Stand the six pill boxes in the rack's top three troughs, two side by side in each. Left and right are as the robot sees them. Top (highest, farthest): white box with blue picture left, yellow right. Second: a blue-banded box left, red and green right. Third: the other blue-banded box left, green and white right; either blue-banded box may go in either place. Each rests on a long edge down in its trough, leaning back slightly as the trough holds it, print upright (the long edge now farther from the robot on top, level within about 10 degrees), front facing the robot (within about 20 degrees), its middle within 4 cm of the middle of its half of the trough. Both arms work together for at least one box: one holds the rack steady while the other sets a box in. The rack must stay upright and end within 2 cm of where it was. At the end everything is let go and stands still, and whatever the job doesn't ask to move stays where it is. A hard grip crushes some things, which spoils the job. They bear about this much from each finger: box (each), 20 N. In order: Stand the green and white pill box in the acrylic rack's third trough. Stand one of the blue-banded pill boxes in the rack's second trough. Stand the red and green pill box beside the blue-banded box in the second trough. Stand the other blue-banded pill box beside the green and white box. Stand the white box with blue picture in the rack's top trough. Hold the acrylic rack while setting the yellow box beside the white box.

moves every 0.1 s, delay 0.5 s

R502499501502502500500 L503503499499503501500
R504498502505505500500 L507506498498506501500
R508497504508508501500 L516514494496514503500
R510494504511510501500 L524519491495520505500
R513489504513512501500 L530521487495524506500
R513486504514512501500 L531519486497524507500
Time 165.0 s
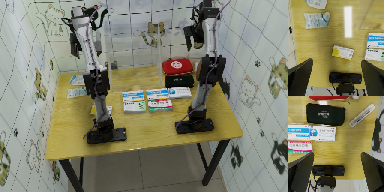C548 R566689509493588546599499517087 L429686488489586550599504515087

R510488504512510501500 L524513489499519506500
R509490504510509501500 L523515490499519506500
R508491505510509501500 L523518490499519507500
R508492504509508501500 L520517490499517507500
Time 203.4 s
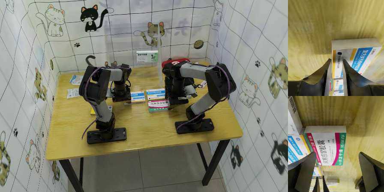C548 R533753468498600501515502401077 L477759475499599511483489598032

R476502532510498511489 L494480517505502499500
R480504526510498511489 L494483517505502499500
R484506521510498511489 L494484518506502499500
R487505515508499509489 L495485519506502498500
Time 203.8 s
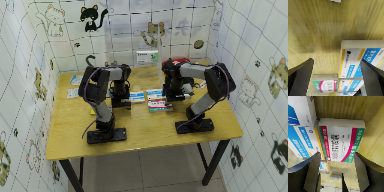C548 R528753475491599510516511402060 L476757472497600505484494599086

R489501513506499507489 L495485519506502498500
R490496513505499506489 L496484519506501498500
R491496511504499505489 L498484519506501498500
R493498509503500504489 L500485517506501498500
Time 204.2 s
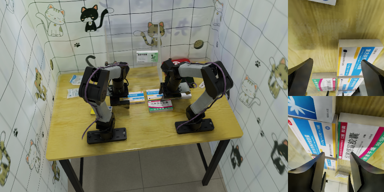C548 R524754481483597517515519403045 L474755473497600505485495599087

R494500508503500503489 L501485516505501498500
R496505506502500502489 L501486515505501498500
R498509504501500501490 L501486515505501498500
R498512502500500501493 L501487515505501498500
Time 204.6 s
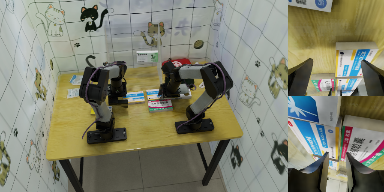C548 R522756482479596520515523404029 L471755474497600505485494599087

R498512502 L502489513504501498500
R498510503 L502493508503500499500
R498507503 L501497503
R499505503
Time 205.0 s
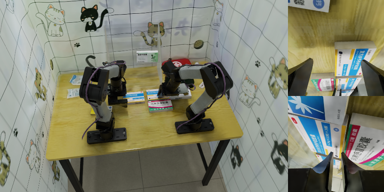C548 R521756484477595522515526405012 L471754474497600506486494599087

R500505501
R501505499
R501506497
R502505494
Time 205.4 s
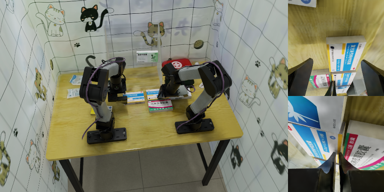C548 R521759483476594522515526405005 L471751478498600510486490599087

R502505492
R503505490
R504505488
R504505486498500498500
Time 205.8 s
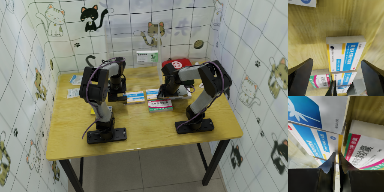C548 R520759484475594523514527405005 L471751478498600510486490599087

R504505485498500497500
R505505486497501497500
R505505487497501497500
R506505488497501497500
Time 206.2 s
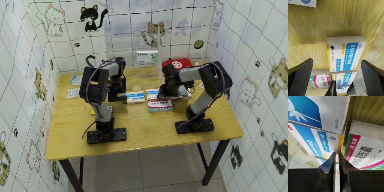C548 R520759484474593525514529405005 L471751478498600510486490599087

R506505489497501497500
R506504490497501496500
R505503491497501496500
R505495492497501496500
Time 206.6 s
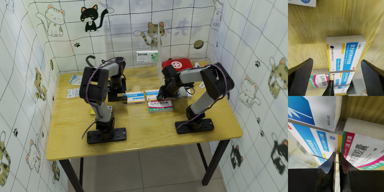C548 R520759482472593525514529405005 L471751478498599510486490599087

R505486493498501497500
R507478493497501496540
R506472495497501495540
R509476495495502493540
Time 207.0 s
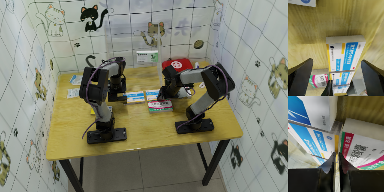C548 R520759481473593524514529405005 L471751478498599510486490599087

R515484491493502491540
R522493486491502489537
R526495484490502488518
R527495485491502488500
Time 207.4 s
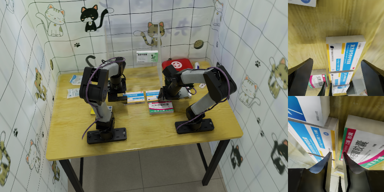C548 R521756479474594522515526405032 L471751478498599510486490598087

R524494488492501489500
R521494489494500490500
R515494493496500492500
R514494495497500493500
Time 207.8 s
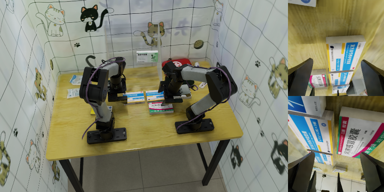C548 R524752476480597515516519403085 L471751478498599510486490598087

R513494496497500493500
R513495497497501493500
R513495496496500492500
R511496497497500493500
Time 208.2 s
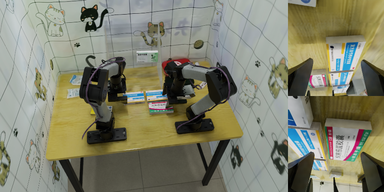C548 R530753472488599507516509402087 L471751478498599510486490598087

R511496497496500493500
R511497497496501493500
R510497498497501494500
R508496499498500494500
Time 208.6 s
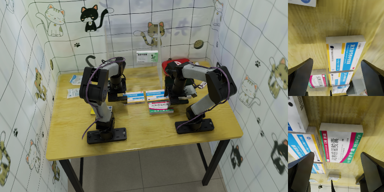C548 R532753470491600504516506401087 L471751478498599510486490598087

R507495500498500495500
R507495500498500495500
R506495500499500496500
R506496500499500496500
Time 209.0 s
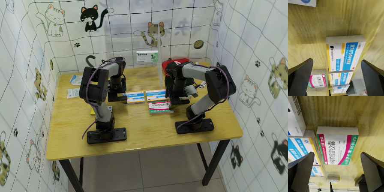C548 R534753469494600502515503401087 L471751478498599510486490598087

R505497500499500497500
R504498500
R503499499
hold
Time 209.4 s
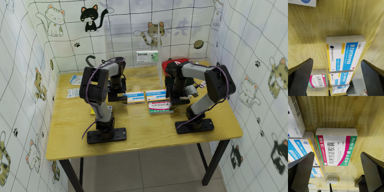C548 R534753469496600501515501401087 L471751478498599510486490598087

hold
hold
hold
hold
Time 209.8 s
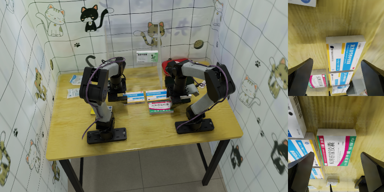C548 R536752469499600500515500401087 L471751478498599510486490598087

R499502501501501500500 L500503502
R500505501 L500505503
R500507501501502500500 L500507504
R500510500 L499510505
R500512500 L498513504
R500515500500503500500 L498515504
R501515500 L498515503
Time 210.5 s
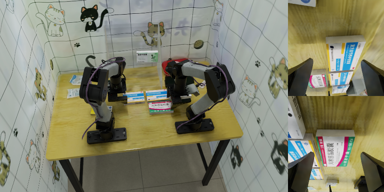C548 R536752469499600500516500401087 L471751478498599510486489598087

R500515500 L498514504
R500515500 L498514504
R500513500 L498512502
R500510500 L498510500
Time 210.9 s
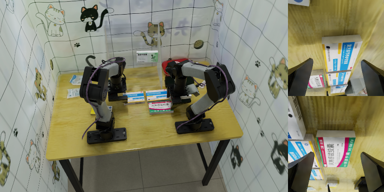C548 R536753469499600500516500401087 L471752480498599512485488598087

R500508500 L498508499
R500508500 L498508498497501500500
R500508499 L497510499497502500500
R500508499 L498510500497502500500
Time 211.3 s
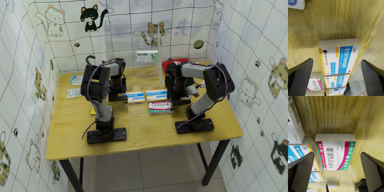C548 R536755469500600499515500401087 L471754481498599512485488598087

R500507499 L500509502
R500504500 L501508503
R499502501 L500507503
R499503500 L500508504
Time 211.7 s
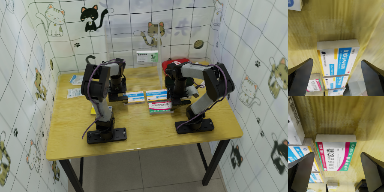C548 R536756469499600500515500401087 L471756482498599511484489598087

R500505499 L500508504
R500504499 L500507503
R500505499 L500506501
R500506500 L500505500
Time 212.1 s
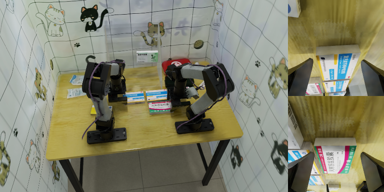C548 R536757469499600500513500401087 L470758482498599510485490598087

R500508499 L500506499
R500508499 L501506499
R499507500 L501506499
R499506501 L501505499
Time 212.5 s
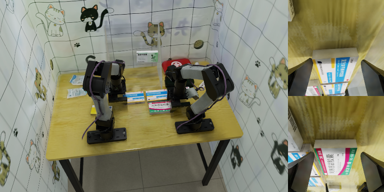C548 R536759469499600500512500401087 L470760484498599510485489598087

R499504501 L501504498
R499502500 L501504498
L501504495
L502504494498500500500
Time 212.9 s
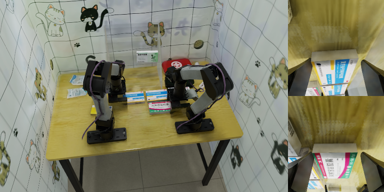C548 R536761469500600500512500401087 L470760484498599511485489598087

L503504492497499500500
L504503492496498499500
L503503492495497499500
L503503490494496499500
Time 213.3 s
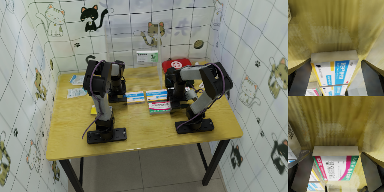C548 R536762469499600500512500401087 L470761484498599511485489598087

L503503490494496499500
L502502491493496500500
L502502491494497500500
L502501491494498500500
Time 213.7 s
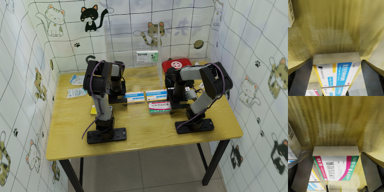C548 R536762469499600500512500401087 L470762483498600510485490598087

L502499493495499500500
R500500500 L500500500500500500500
hold
hold
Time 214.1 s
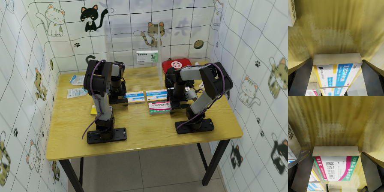C548 R536762469499600500512500401087 L470763483499600508482492598087

hold
L499500500500501500500
L499499499500502500500
L498499499499504501500
L498499499499505501500
L498498499499505501500
L498498499499504501500
L498499499499503501494
L498499500499502501494
L498499500499501501489
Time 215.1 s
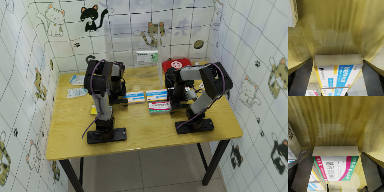C548 R536762469499600500512500401087 L470763482499600507483493598087

L498498500499501500489
L499498501500500500489
L499498501500500500489
L500498501501500500494
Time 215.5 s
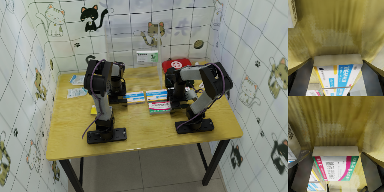C548 R536762469499600500512500401087 L470763482499600507485493599084

L501499501501500500494
L501495501501500500494
L501491500501500500504
L501480499
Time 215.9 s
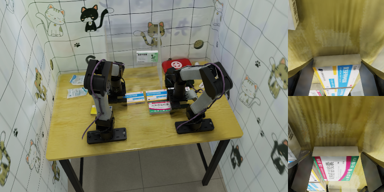C548 R536762469499600500512500401087 L470763482499600506486494599077

L501471498502500501500
L501462503508503504500
L499458508513505507500
L496454516517507511500
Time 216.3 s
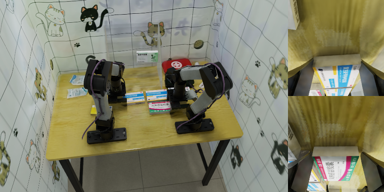C548 R536762469499600500512500401087 L470762482499600506486494599077

L493451523520508514500
L491447530522509516500
L489444533524509518500
L489442534525509518500
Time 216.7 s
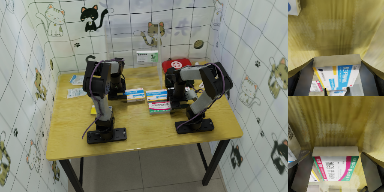C548 R536762469499600500512500401087 L471755483499600509487491599077

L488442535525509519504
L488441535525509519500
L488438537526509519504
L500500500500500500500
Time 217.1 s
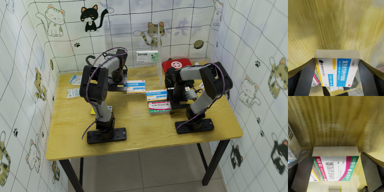C548 R536762469499600500512500401087 L471740490491596527498473596074

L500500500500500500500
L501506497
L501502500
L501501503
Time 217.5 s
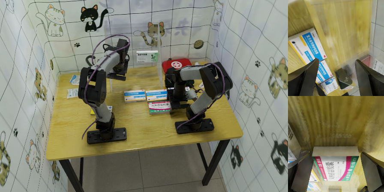C548 R536762469499600500512500401087 L469725499481587546513456589065

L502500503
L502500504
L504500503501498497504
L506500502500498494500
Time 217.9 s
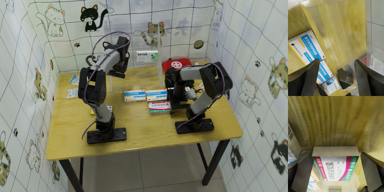C548 R536762469499600500512500401087 L469723499480586547517456588063

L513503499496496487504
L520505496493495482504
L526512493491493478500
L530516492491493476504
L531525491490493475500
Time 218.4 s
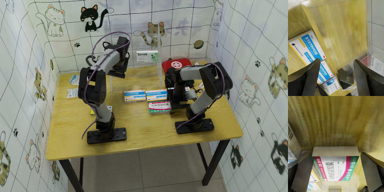C548 R536762469499600500512500401087 L469723499481586547516456588059

L529537489489493474504
L522531494492494480504
L518530501496494484500
L516530507500495486504
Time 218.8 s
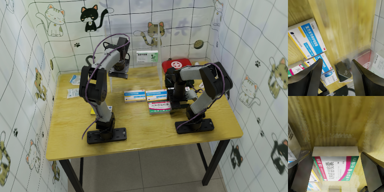C548 R536762469499600500512500401087 L474726498492591540507460591051

L512525507501496489500
L508528508501497492504
L507528511504498494504
L505531509504498495500
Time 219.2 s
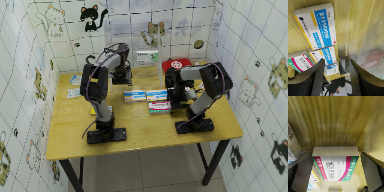C548 R536762469499600500512500401087 L480736492507596528496473596044

L504531507503498496504
L504519510505498496500
L504512511505498496504
L504507509504498496504
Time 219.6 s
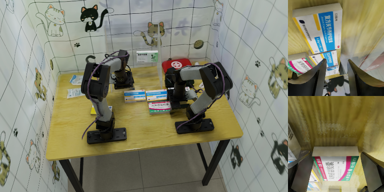C548 R536762469499600500512500401087 L482745492514596525492476597036

L503506507503498497500
L502508504502498497504
L502511502502498497500
L502514501501498498504
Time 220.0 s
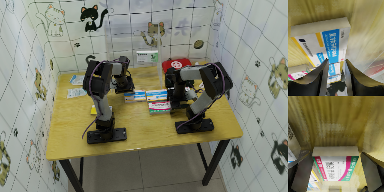C548 R536762469499600500512500401087 L483754492514596525491476597029

L502514502501498498504
L502511503502499497500
L502509503502499497504
L502506502502499498500
